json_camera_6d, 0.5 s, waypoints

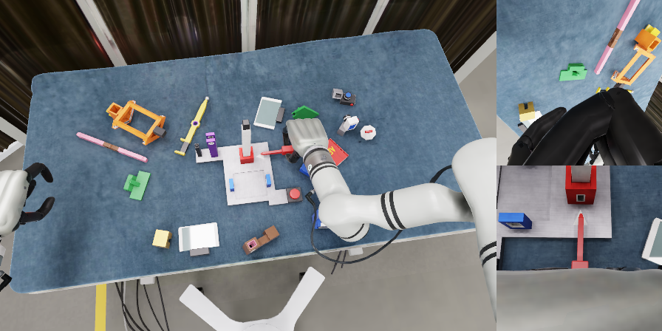R 99 -36 803, -49 37 79, -13 -93 35, 14, tips -16 99 104, -34 113 132, -30 86 77, -42 86 60, -61 81 54. L -376 47 604, 41 -5 91, -4 -100 -4, 28, tips 10 93 112, 33 118 141, 31 83 84, 45 84 67, 61 81 58. Camera 760, 0 -36 -93
{"right": {"position": [0.099, -0.036, 0.803], "rotation": [-0.859, -0.070, -0.507, -0.134, -0.926, 0.354], "gripper": 0.014, "thumb": [-0.016, 0.099, 0.104], "index": [-0.034, 0.113, 0.132], "middle": [-0.030, 0.086, 0.077], "ring": [-0.042, 0.086, 0.060], "little": [-0.061, 0.081, 0.054]}, "left": {"position": [-0.376, 0.047, 0.604], "rotation": [-0.911, 0.019, 0.412, -0.039, -0.998, -0.041], "gripper": 0.028, "thumb": [0.010, 0.093, 0.112], "index": [0.033, 0.118, 0.141], "middle": [0.031, 0.083, 0.084], "ring": [0.045, 0.084, 0.067], "little": [0.061, 0.081, 0.058]}}

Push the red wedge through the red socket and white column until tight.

{"right": {"position": [0.087, -0.035, 0.802], "rotation": [-0.858, -0.070, -0.508, -0.134, -0.926, 0.354], "gripper": 0.000, "thumb": [-0.016, 0.099, 0.104], "index": [-0.034, 0.113, 0.132], "middle": [-0.030, 0.086, 0.077], "ring": [-0.042, 0.086, 0.060], "little": [-0.061, 0.081, 0.054]}, "left": {"position": [-0.376, 0.047, 0.604], "rotation": [-0.911, 0.019, 0.412, -0.039, -0.998, -0.040], "gripper": 0.034, "thumb": [0.009, 0.094, 0.111], "index": [0.033, 0.118, 0.141], "middle": [0.031, 0.083, 0.084], "ring": [0.045, 0.084, 0.067], "little": [0.061, 0.081, 0.058]}}
